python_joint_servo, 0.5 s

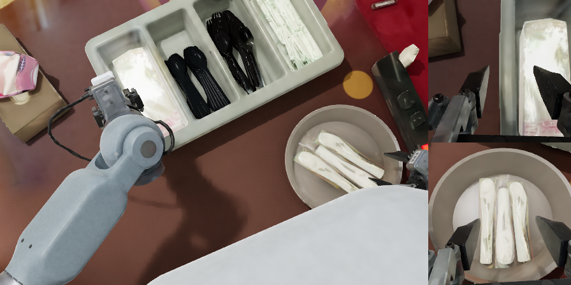R joints -96 6 -26 98 45 34 13, 151 -369 135, 57 36 -74, 53 -85 0, 60. L joints 39 -64 32 -93 -80 19 -66, 496 68 164, 59 4 -81, 7 -100 0, 45. Camera 102 19 1191, 21 -9 -97, -40 -92 0
right.servo_j([-1.671, 0.101, -0.449, 1.714, 0.793, 0.598, 0.233])
right.gripper.move(0.060)
left.servo_j([0.673, -1.122, 0.566, -1.631, -1.402, 0.326, -1.153])
left.gripper.move(0.045)

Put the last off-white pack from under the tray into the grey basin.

right.servo_j([-1.677, 0.090, -0.453, 1.728, 0.798, 0.597, 0.238])
left.servo_j([0.679, -1.118, 0.562, -1.647, -1.409, 0.332, -1.161])
left.gripper.move(0.046)
